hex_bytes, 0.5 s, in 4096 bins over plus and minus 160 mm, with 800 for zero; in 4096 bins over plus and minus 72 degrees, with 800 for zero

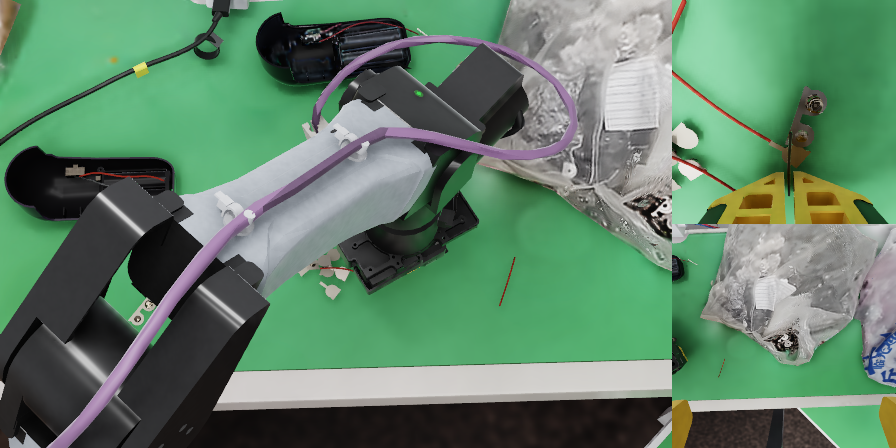R 272 548 266, -1 89 46, 100 1 0, 93. L 38 843 266, 0 100 -1, 87 0 49, 0. Camera 856, -1 94 33, 100 1 0

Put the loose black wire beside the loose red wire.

8008008008008008000007F27F75FD7FF800800FFF
